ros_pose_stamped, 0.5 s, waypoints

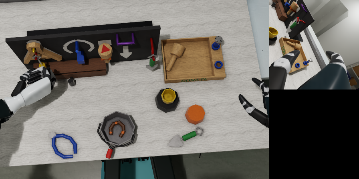R 443 -318 259, 76 63 -14, 48 -40 78, 58, tips -5 53 202, 1 123 199, -12 80 139, -35 88 135, -57 99 133. L 577 302 156, 92 5 -39, 3 -100 -6, 34, tips -16 79 183, -7 166 173, 5 111 123, 28 117 119, 51 127 115. Camera 150 28 1231, 30 -2 -95, -6 -100 0
right_pose: {position: {x: 0.4433, y: -0.3175, z: 0.2589}, orientation: {x: 0.526, y: 0.541, z: 0.653, w: 0.071}}
right_gripper: {position: 0.0577}
right_thumb: {thumb_x: -0.0046, thumb_y: 0.0533, thumb_z: 0.2018}
right_index: {index_x: 0.0014, index_y: 0.1232, index_z: 0.1994}
right_middle: {middle_x: -0.0120, middle_y: 0.0803, middle_z: 0.1387}
right_ring: {ring_x: -0.0349, ring_y: 0.0884, ring_z: 0.1347}
right_little: {little_x: -0.0572, little_y: 0.0993, little_z: 0.1335}
left_pose: {position: {x: 0.5767, y: 0.3016, z: 0.1559}, orientation: {x: -0.833, y: 0.001, z: -0.552, w: 0.033}}
left_gripper: {position: 0.0343}
left_thumb: {thumb_x: -0.0162, thumb_y: 0.0788, thumb_z: 0.1828}
left_index: {index_x: -0.0071, index_y: 0.1660, index_z: 0.1730}
left_middle: {middle_x: 0.0049, middle_y: 0.1109, middle_z: 0.1232}
left_ring: {ring_x: 0.0280, ring_y: 0.1169, ring_z: 0.1185}
left_little: {little_x: 0.0512, little_y: 0.1271, little_z: 0.1149}

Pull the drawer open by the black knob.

right_pose: {position: {x: 0.4433, y: -0.3176, z: 0.2588}, orientation: {x: 0.526, y: 0.541, z: 0.653, w: 0.071}}
right_gripper: {position: 0.0618}
right_thumb: {thumb_x: -0.0047, thumb_y: 0.0541, thumb_z: 0.2018}
right_index: {index_x: 0.0014, index_y: 0.1231, index_z: 0.1994}
right_ring: {ring_x: -0.0349, ring_y: 0.0884, ring_z: 0.1346}
left_pose: {position: {x: 0.5493, y: 0.2442, z: 0.1402}, orientation: {x: -0.884, y: -0.248, z: -0.396, w: 0.021}}
left_gripper: {position: 0.0403}
left_thumb: {thumb_x: -0.0161, thumb_y: 0.0796, thumb_z: 0.1831}
left_index: {index_x: -0.0071, index_y: 0.1655, index_z: 0.1729}
